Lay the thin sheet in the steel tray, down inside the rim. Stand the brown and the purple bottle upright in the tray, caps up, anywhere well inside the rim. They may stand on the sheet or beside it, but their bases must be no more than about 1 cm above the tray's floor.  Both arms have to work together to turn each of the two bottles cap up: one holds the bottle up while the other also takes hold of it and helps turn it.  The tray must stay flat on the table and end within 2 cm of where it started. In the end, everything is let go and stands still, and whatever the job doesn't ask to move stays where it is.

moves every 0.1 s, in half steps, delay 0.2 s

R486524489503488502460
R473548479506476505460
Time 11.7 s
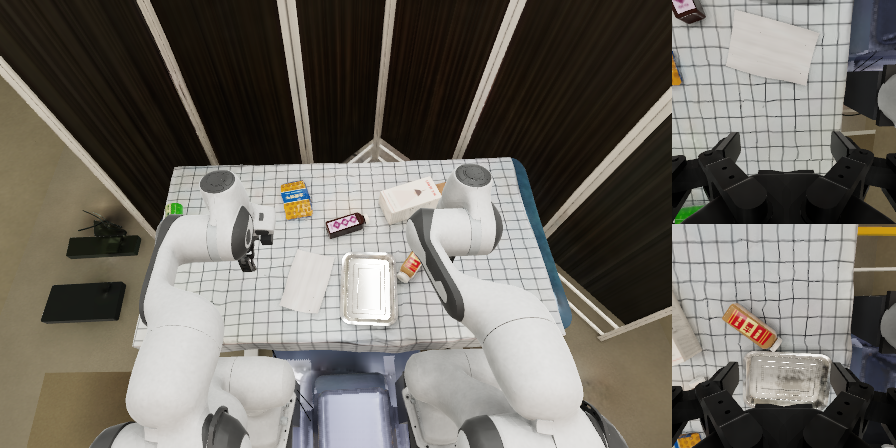C561 R565738361500600500501500400085e566653242 L440737359501600499502499400085e440652242

R465560473506472505460
R450574467508466509461
R440576467510462510470
R445566471510466510480
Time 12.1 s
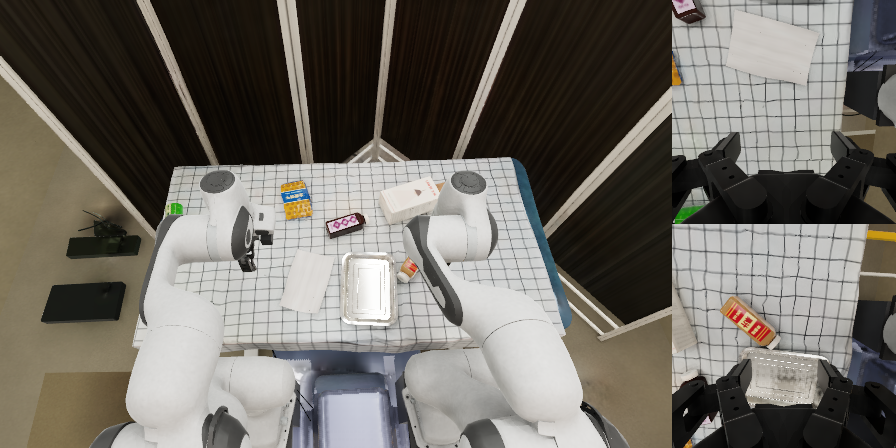C561 R561744359499600502512502401053e567653241 L440737359501600499502499400085e440652242

R436562475510464510490
R430558477512462511500
R432552481510466510500
R426552482509466512500
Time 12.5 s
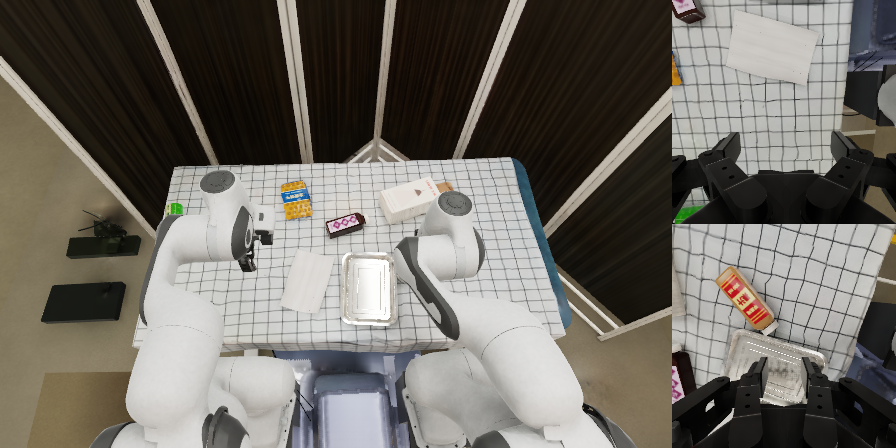C561 R553752356496600506529507405033e571654240 L440737359501600499502499400085e440652242

R420554483509464512500
R426550485507466510500
R424554485507464510500
R421558488506462509500
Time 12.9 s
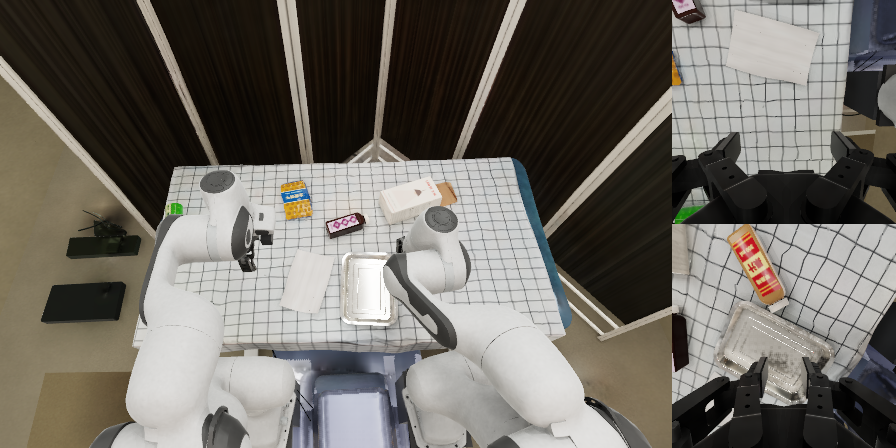C561 R542758354490599510545513412033e576654241 L440737359501600499502499400085e440652242

R428556489506466509500
R424560488504464508500
R421562488504464508500
R427560490504466508500
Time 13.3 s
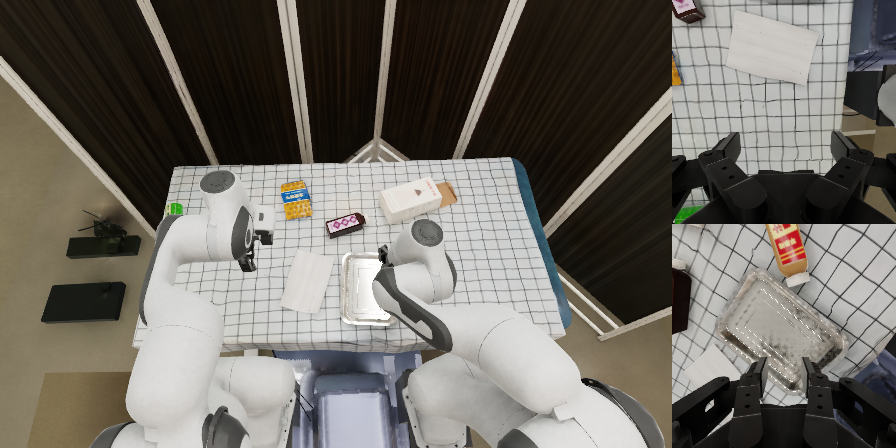C561 R531764353485598512559519422033e579652247 L440737359501600499502499400085e440652242

R426562489505466506500
R424564491505464506500
R430560490504466505500
R428564489504464505500
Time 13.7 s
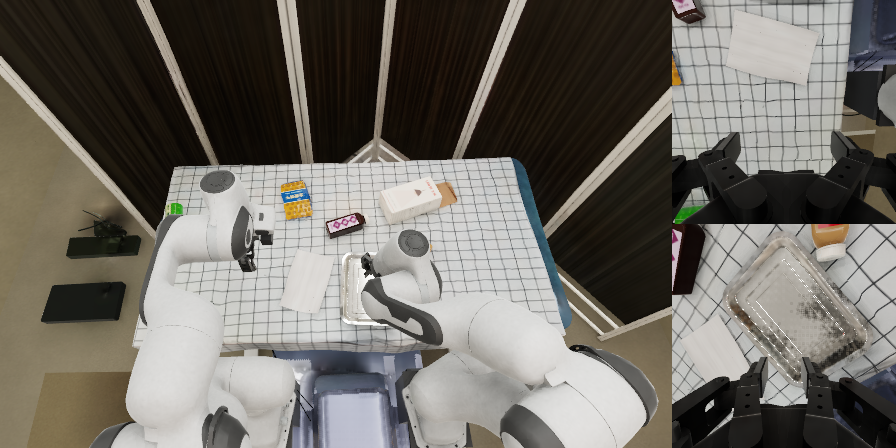C561 R520770352479597513570524432033e580649256 L440737359501600499502499400085e440652242

R426564492505464504500
R432560497505466504500
R428562499506466502500
R429560501506466502500
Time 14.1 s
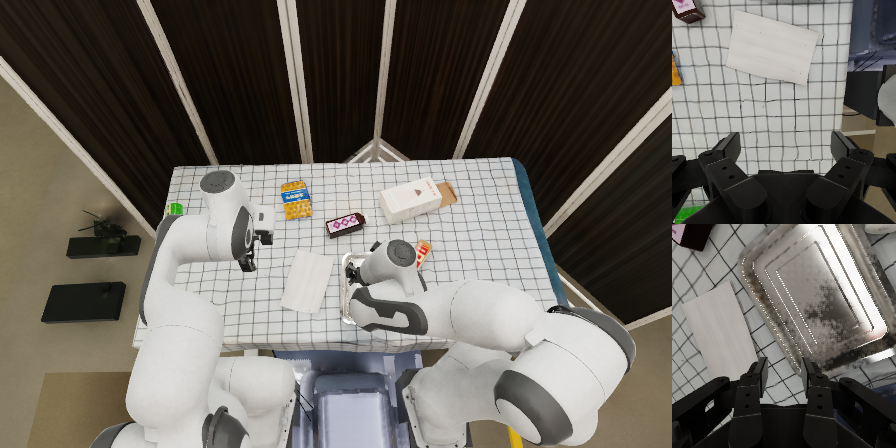C561 R508777349472595512581530449033e576645272 L440737359501600499502499400085e440652242

R434558505507468500500
R453548509507476498500
R462542514508480496500
R469536514508482496500
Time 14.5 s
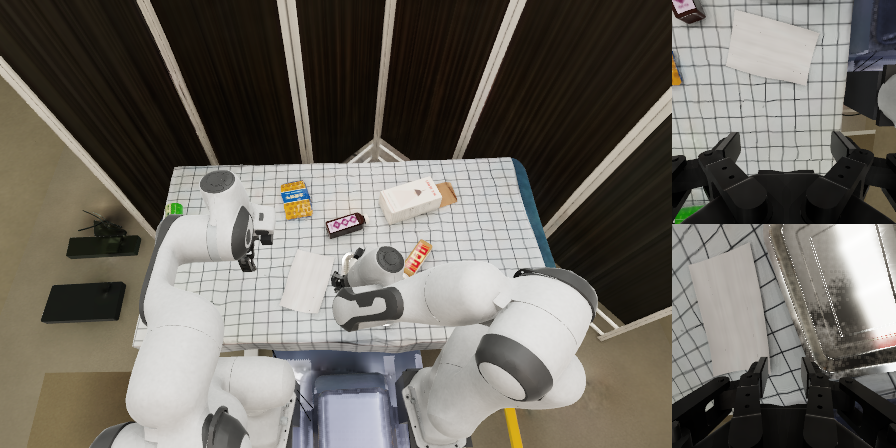C561 R499783347467594509586534461033e571644284 L440737359501600499502499400085e440652242

R470532513507484498500e414506520
R473530512507486498500e417506510
R478528513506488495500
R478526509504488495500
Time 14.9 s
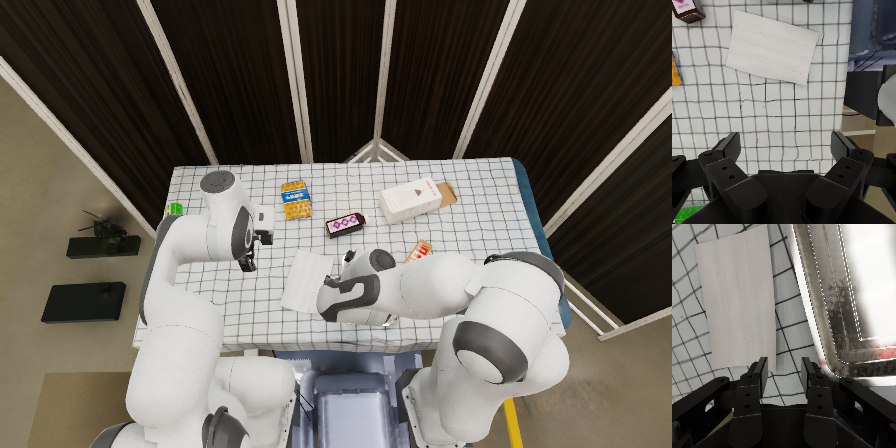C561 R494786347465593509588536469033e562645290 L440737359501600499502499400085e440652242

R478526503504488495500
R478524499502488497500
R478524499501490498500
R483522500500492497500
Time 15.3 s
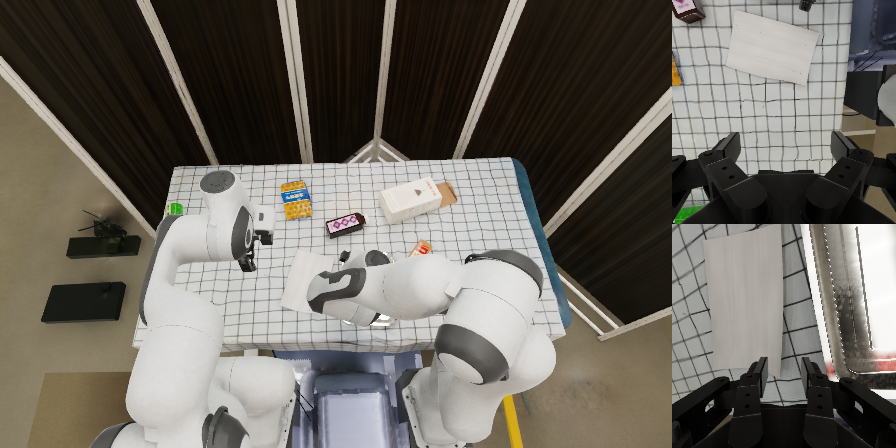C561 R491788348465593510590537475033e555645290 L440737359501600499502499400085e440652242

R487520500500494497500
R492516501
R494514498
R495514496
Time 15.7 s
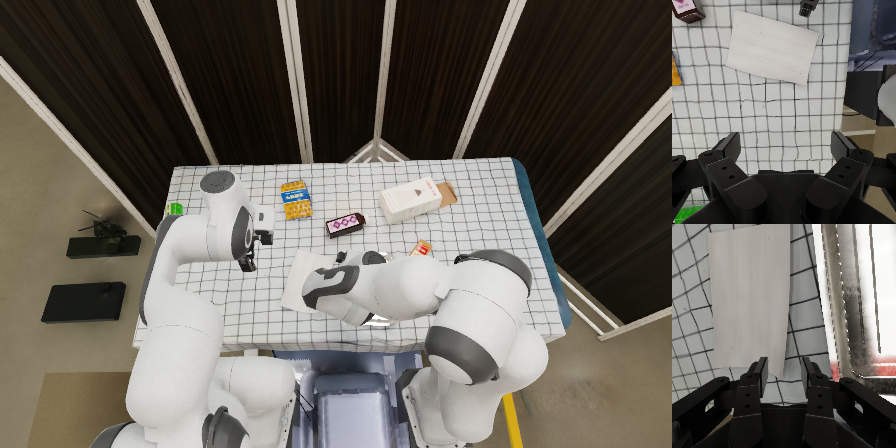C561 R489789348464593510590537478033e552646290 L440737359501600499502499400085e440652242

R495514496
R497512498
R497508500
R499506502
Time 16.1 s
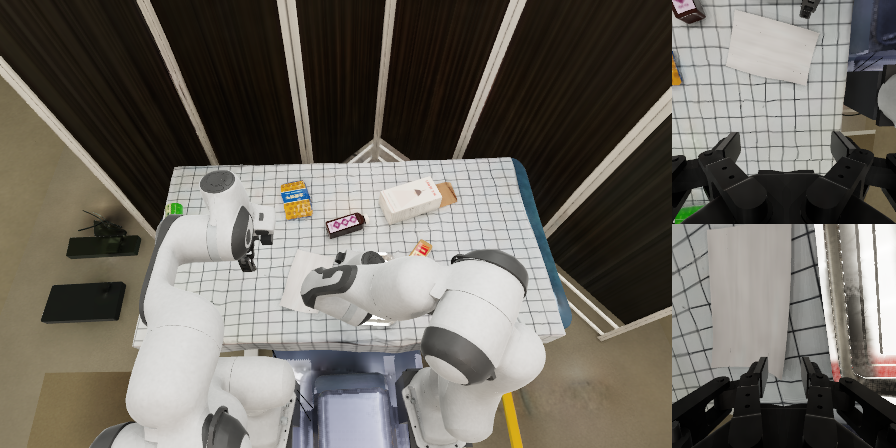C561 R489791348465593509591536478033e550646290 L440737359501600499502499400085e440652242

hold
hold
hold
hold
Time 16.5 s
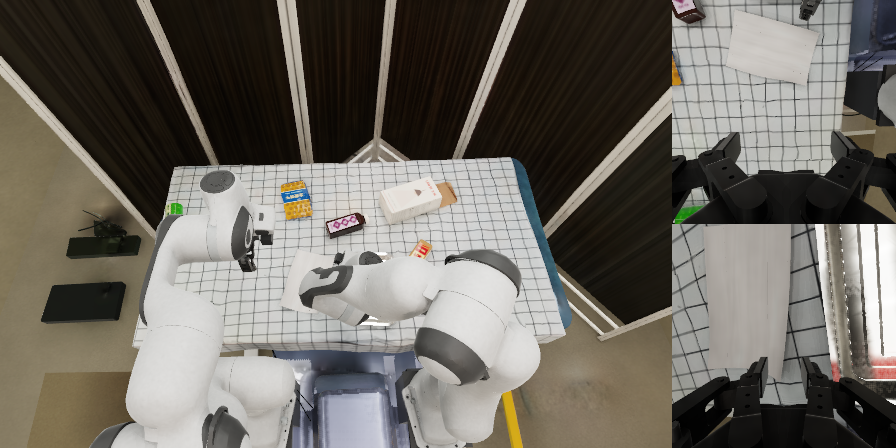C561 R488792348466593509591535479033e548647291 L440737359501600499502499400085e440652242

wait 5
R493516500
R483538502499502502500
R478556506
R474570511
R476574515503500492500
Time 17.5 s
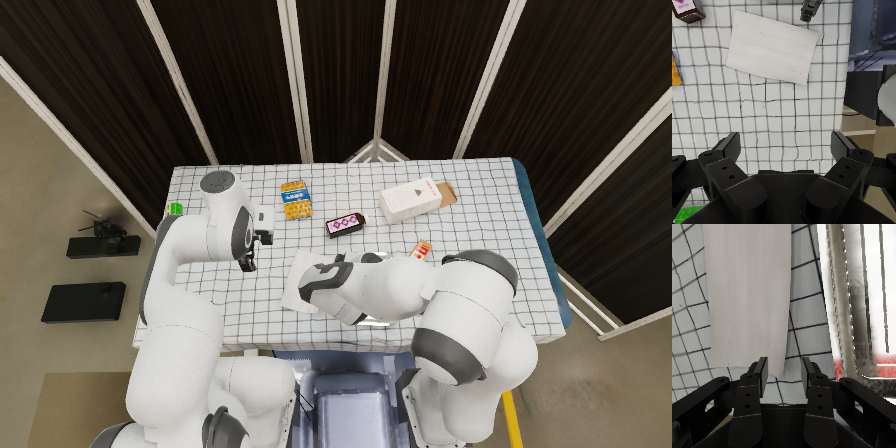C561 R487793347463593508590538477033e546647291 L440737359501600499502499400085e440652242

R478574513502498491500
R483564512502498491500
R486554512502500494500
R490538510502500494488
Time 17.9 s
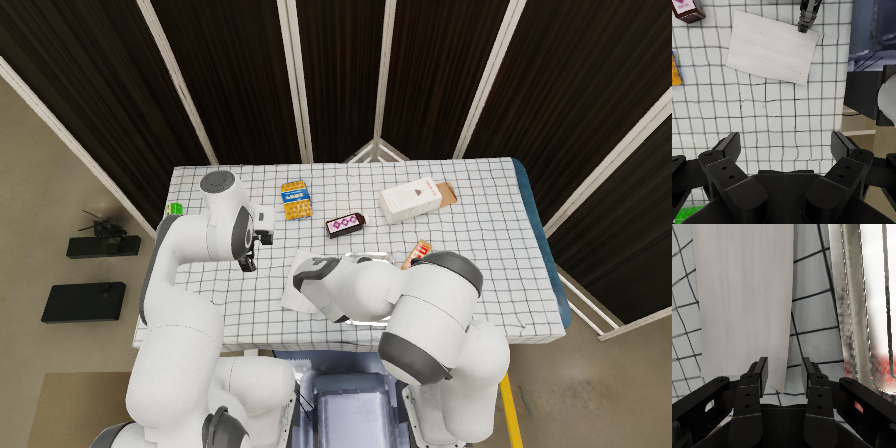C561 R484801348463592508590538477033e534651291 L440737359501600499502499400085e440652242

R491526508501500496488
R491520506501500496484
R490516503500500497493
R493512502500500497481
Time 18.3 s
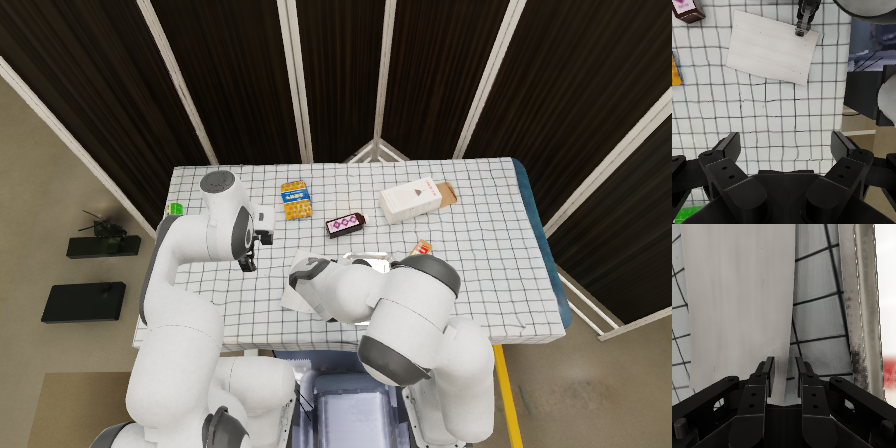C561 R482805349464593509590537478020e527655292 L440737359501600499502499400085e440652242

R497510500500502497487
R500506500500502497490
R503502500500502497490
R494470501500502497490
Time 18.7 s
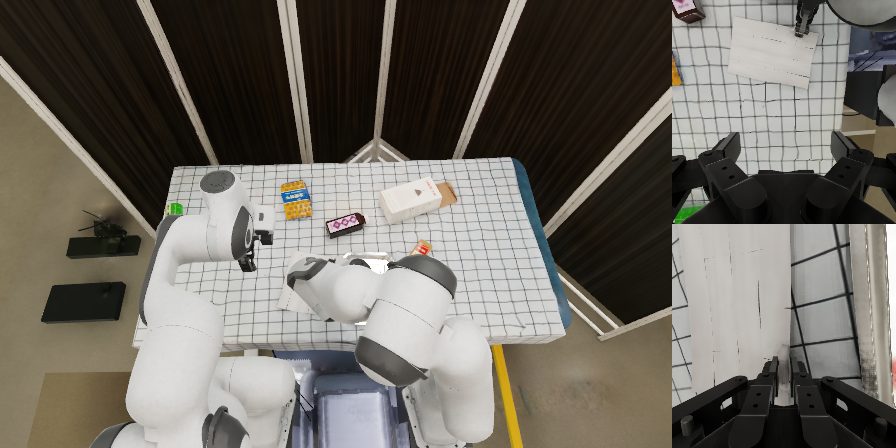C561 R481806350464593509590537478010e526655292 L440737359501600499502499400085e440652242

R488438503
R476398505
R470368503
R465348496
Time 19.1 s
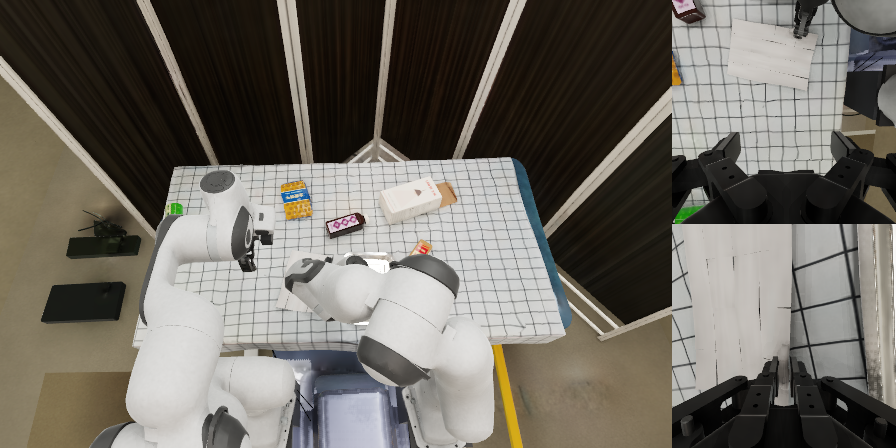C561 R479803351465593508591536479010e528654292 L440737359501600499502499400085e440652242

R466340492501502506490
R481346488500498510490e693458490
R495350486500496513490e690468484
R529368485501494516490e690480474
